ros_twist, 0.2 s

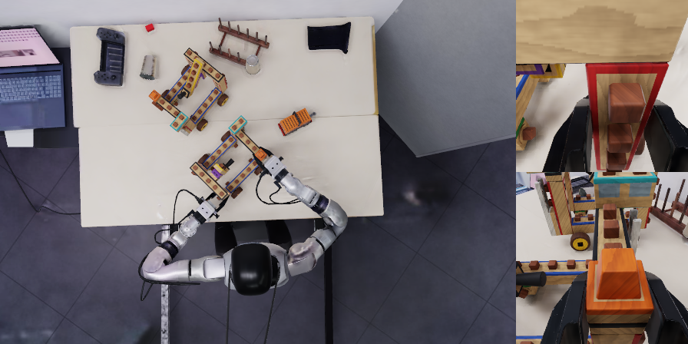R 368 -38 182, 74 62 -26, 65 -76 0, 31. L 233 101 125, 62 -74 -26, -76 -64 0, 31. Camera 240 -24 1505, 5 -1 -100, -9 -100 0

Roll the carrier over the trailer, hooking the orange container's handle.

right_twist: {linear: {x: 0.003, y: -0.004, z: 0.003}, angular: {x: 0.00, y: 0.00, z: 0.00}}
right_gripper: {position: 0.000}
left_twist: {linear: {x: 0.003, y: 0.001, z: 0.002}, angular: {x: 0.00, y: 0.00, z: 0.00}}
left_gripper: {position: 0.000}
